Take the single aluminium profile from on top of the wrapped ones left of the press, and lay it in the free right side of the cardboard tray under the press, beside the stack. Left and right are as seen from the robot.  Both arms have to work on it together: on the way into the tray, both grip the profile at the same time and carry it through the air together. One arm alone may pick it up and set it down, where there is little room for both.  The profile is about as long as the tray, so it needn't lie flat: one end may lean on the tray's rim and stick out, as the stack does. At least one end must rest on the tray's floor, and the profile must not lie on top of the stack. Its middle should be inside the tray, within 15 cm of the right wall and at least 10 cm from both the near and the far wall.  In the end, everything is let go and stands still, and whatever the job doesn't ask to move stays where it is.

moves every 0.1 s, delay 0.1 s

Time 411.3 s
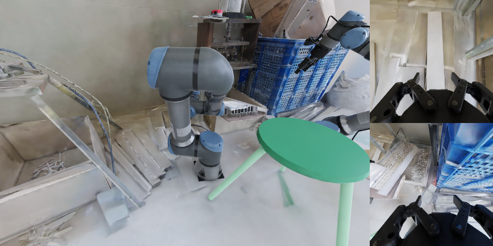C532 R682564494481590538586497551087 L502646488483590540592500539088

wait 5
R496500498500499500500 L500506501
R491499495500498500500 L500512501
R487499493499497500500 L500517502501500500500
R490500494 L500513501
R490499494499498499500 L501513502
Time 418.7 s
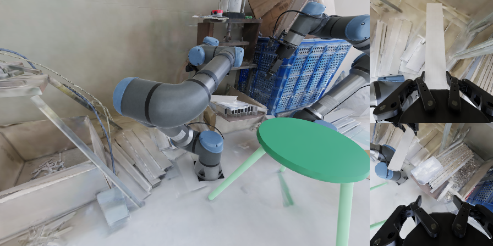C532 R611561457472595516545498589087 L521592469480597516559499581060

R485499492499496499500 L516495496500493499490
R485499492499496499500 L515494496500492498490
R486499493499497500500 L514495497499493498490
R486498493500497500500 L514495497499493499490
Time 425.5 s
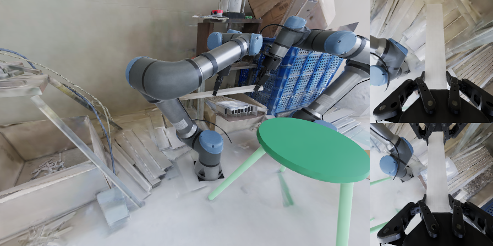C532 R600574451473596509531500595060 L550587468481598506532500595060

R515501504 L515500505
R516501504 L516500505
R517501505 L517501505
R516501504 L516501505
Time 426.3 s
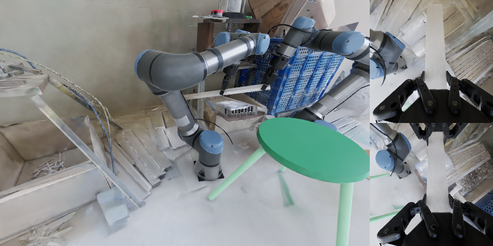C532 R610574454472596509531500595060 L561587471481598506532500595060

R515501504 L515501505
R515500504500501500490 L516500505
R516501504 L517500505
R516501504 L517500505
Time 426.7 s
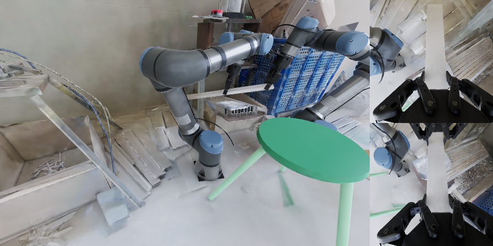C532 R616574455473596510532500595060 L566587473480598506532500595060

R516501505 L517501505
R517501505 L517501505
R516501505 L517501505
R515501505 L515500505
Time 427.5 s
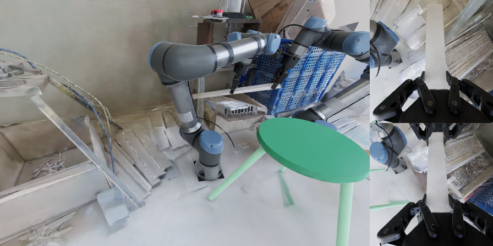C532 R627574459473596510532499595060 L578588477481598507532500595060

R516501505499500499490 L516501505
R516501505 L516501505
R517501505 L517501505
R515500504 L515500504
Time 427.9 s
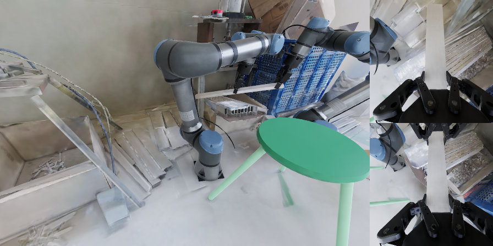C532 R633574461473596509532500595060 L584588479481598507532500595060

R515501504 L515500505
R514501504500501500490 L515501505
R516502504 L516501506
R515502504 L516501505500501500490
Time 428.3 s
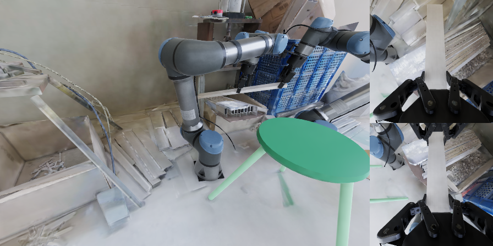C532 R637574462474596509533500594060 L588588480481598507533500595060

R516502505 L516501506
R516501505500501500490 L516501506
R516501505 L517501506
R514501504 L515501505499501499490
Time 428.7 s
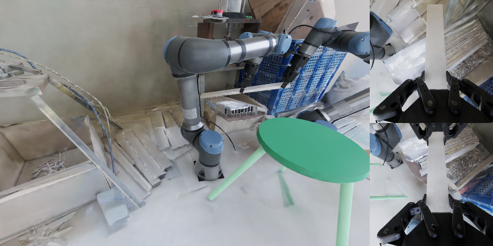C532 R644574464474596510534500594060 L595588483481598507534500594060

R513502504499502500490 L514502506499502499490
R512502504499503500490 L514502507
R512503504500503499490 L514502509500503500490
R512503504500503499490 L515502509
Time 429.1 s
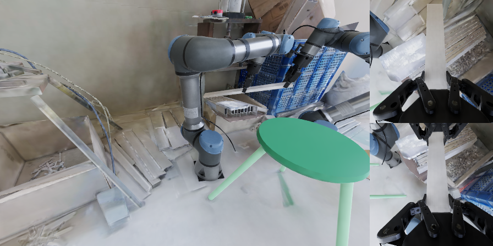C532 R648575466474596510536500593060 L599589486482598507536500593060

R513503504 L515502509500503500490
R513502505500503500490 L515502509500503500490
R512502505 L515502509500504500490
R511502504500503500490 L513502508500503500490
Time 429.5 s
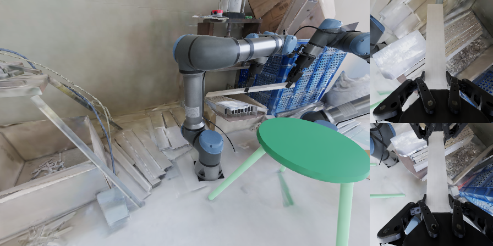C532 R652575467475596511539500592060 L605590489482598507539500592060

R509503504500503500490 L512503509500503500490
R507503503500505500490 L511503510500504499490
R507504504500505500490 L512504512500505499490
R507503504500505500490 L512503512500505499490
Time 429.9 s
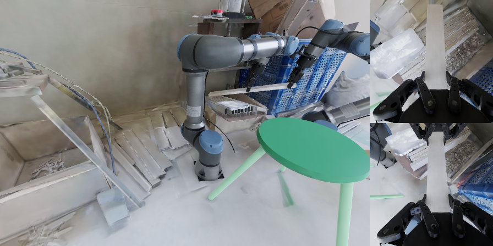C532 R654576468475596512543500590060 L608591492483598508543500590060

R508504505500505500490 L512503512500505500490
R507504505500505500490 L511503512500505500490
R507504505500505500490 L512504512500505500490
R506503504500505500490 L510503510499504500490
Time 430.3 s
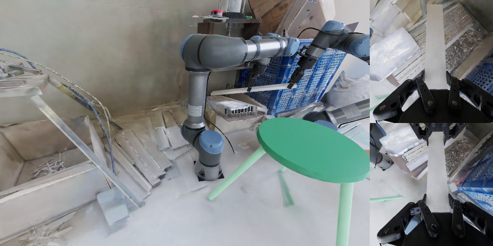C532 R657577470476596513549500587060 L612592496484598509549500587060

R504503504500505500490 L509503511499505500490
R502504504500506500490 L508504512499506499490
R501504505500507500490 L508505514500507499490
R500505505500507500490 L508505514500507500490
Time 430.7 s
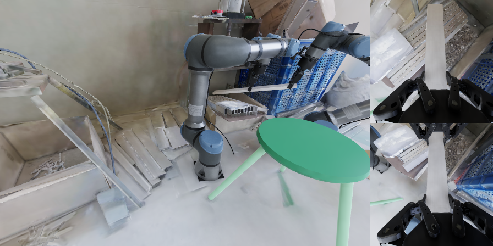C532 R658578471477596515555500584060 L615593501485598510555500584060

R501504505500507500490 L508504514500506500490
R501504505500506499490 L507504512500506500490
R501504504500505499490 L507504511500505499490
R501503503500504500490 L505503508500504500490
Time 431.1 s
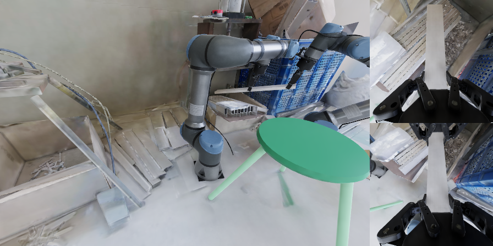C532 R658580473479596516561500579060 L618595505486598511561500579060

R500503503500504500490 L504503508499504500490
R499503503500504500490 L503503507500504500490
R498503504500504500490 L503503508500504500490
R499503503500503500490 L503503507500503500490
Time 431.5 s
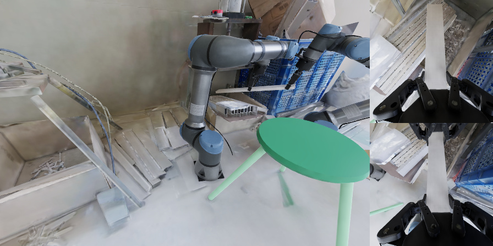C532 R658580474480596517565500576060 L619595508487598512565500576060

R499503503500503500490 L503503507499503500490
R499503503500503500490 L503502506
R499502503500503500490 L503502506500503500490
R499502502 L502502505
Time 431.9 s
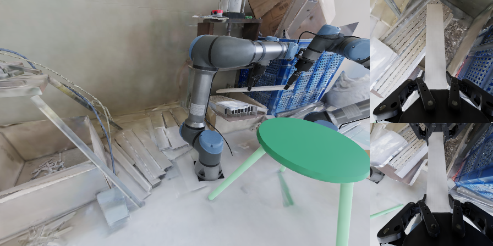C532 R658581475480596518567500574060 L620596510487598512567500574060

R499502502500502500490 L502502504500503500490
R499502502500502500490 L502502504
R499502502 L502502504
R499502501500502499490 L502501503500501500490
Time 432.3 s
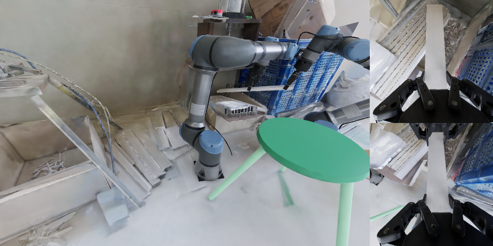C532 R657582475481596518569500572060 L621597512487598512569500572060

R499502501 L501501503
L502501503500502499490
R500501502500501500490 L502501503
L502501502
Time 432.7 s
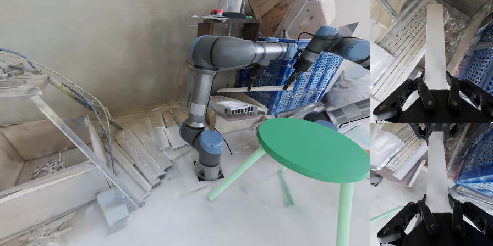C532 R657582475482597518570500571060 L621597513488599512570500571060

R499501501500502500490 L501502502500501500490
R499501501 L501501502
R499501502 L501501503500502500490
R500502502500502500490 L501501503
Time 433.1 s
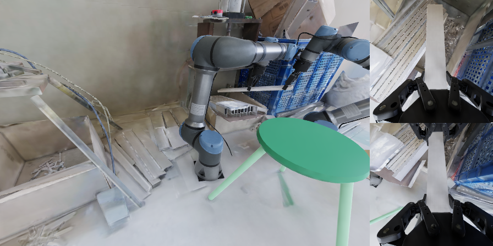C532 R657582476482597519571500570060 L621597513488598513571500570060

R500502501 L502502503
R500502501 L502502502500501500490
L501501502
hold
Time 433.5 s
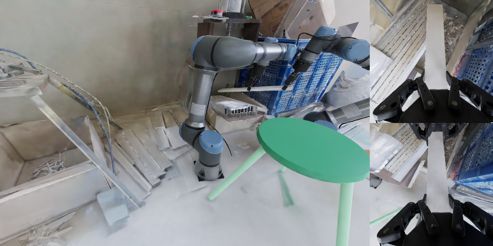C532 R657582476482597519572500569060 L622597514488598513572500569060

hold
hold
hold
R500500500500501500528
R500500500500500500528
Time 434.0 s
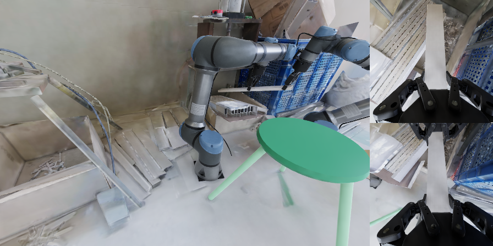C532 R657582476482597519572500569060 L622597514488598513572500569060

R500500500500500500528
R500500500500500500523
R500500500500501500510
hold
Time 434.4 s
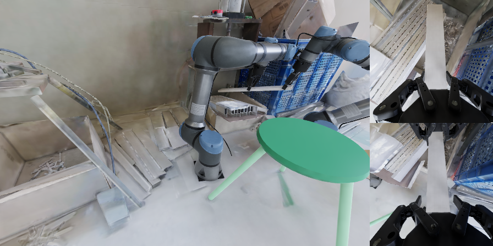C532 R657582476482597519573500569087 L622598515488598513572500569060

hold
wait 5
R501494499
R502488498
R502483497
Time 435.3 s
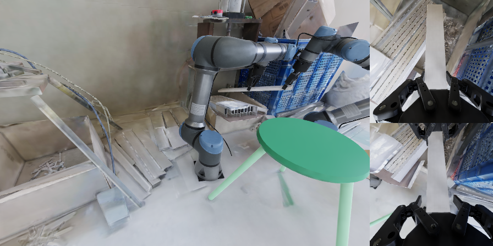C532 R657580476482597519573500569087 L622598515488598513572500569060

R502485497
R505486498 L500501500500502500490
R508486499 L501502500
R510486500499501500500 L501504501500504500490
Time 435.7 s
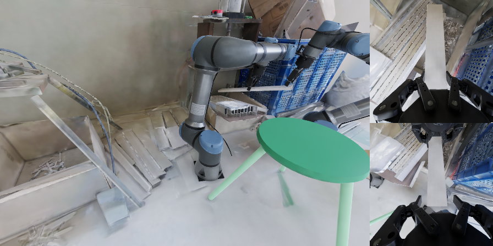C532 R660575475483597519573500569087 L622598515489598513573500568060

R510487499 L501503501500503500490
R510487499499502499500 L500504501499504500490
R511486499 L500504500499503500490
R511486500 L500505501499504500490
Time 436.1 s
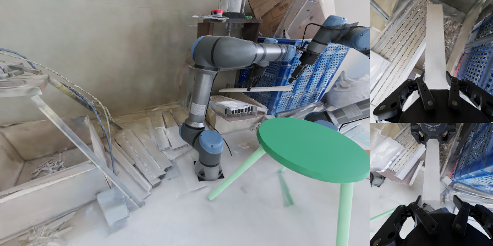C532 R663571474484597519574500567087 L622599515489599513576500565060

R509489500 L501504500500503500490
R509492500499501500500 L501504501500504500490
R512493501498502499500 L501505501500504501490
R515493502498503499500 L501505502500505501490
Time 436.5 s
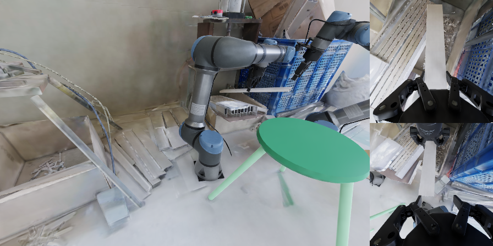C532 R667568475485597518575500566087 L623600515490599513579500561060

R515493502 L501506502500505500490
R515494502499502500500 L501506501500506500490
R515493502 L500507501500506500490
R516493502499502499500 L500505501500506500490
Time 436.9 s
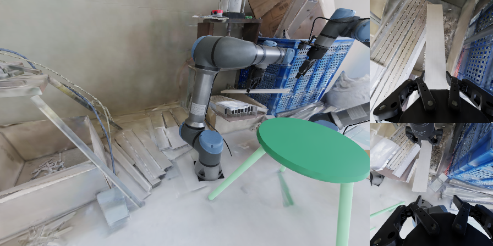C532 R673565475486598517576500564087 L623603516491599514583500555060

R514493501499502499500 L501505501500505500490
R509496501 L502508502500508500490
R503498500 L503513504500512500490
L503516504499514500490
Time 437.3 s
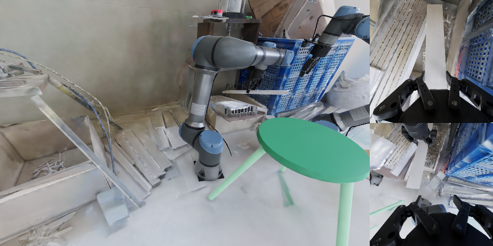C532 R676564476487598516577500563087 L624605517492599515588500547060

L501515506499510500490
L499515506499506500490
L498516507500504500490
L498516507500504500490
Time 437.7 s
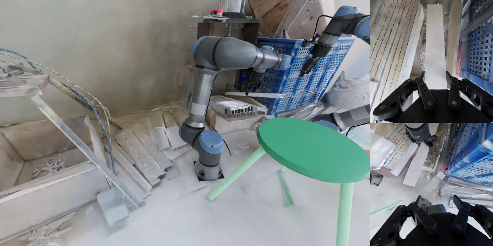C532 R676564476487598516578500563087 L624610519494599515593500538060

L498516507500504500490
L497516508500505500490
L498513506500504500490
L497513506
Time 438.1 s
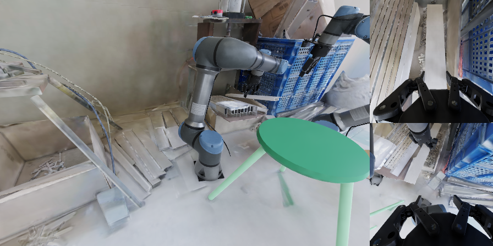C532 R676564476487598516578500563087 L624615521495599515595499533060

L497513506
L496516508
L496515508
L496516508
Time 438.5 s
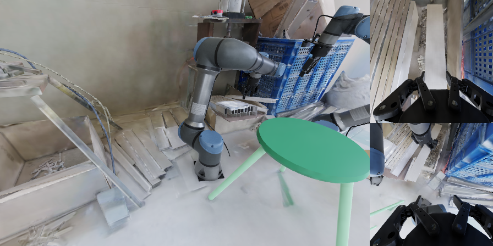C532 R676564476487598516578500563087 L623620524495599515595499532060

L496515508499499501490
L496515508
L497511506
L497511506
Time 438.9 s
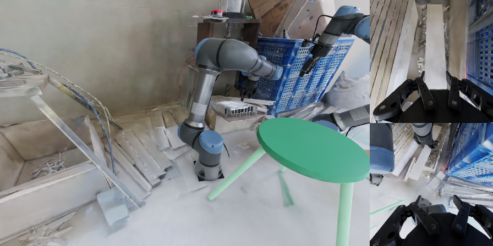C532 R676564476487598516578500563087 L622625527495599515594500533060

L497513506
L496514508
L496513507
L497511506
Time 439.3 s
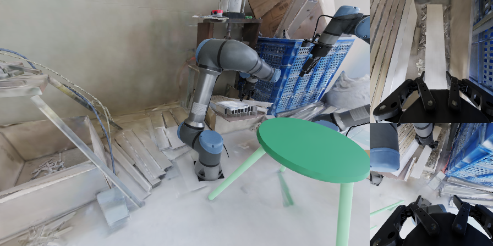C532 R676564476487598516578500563087 L621629529495599515594500533060

L497511505
L498510505
L497509505
L498508504
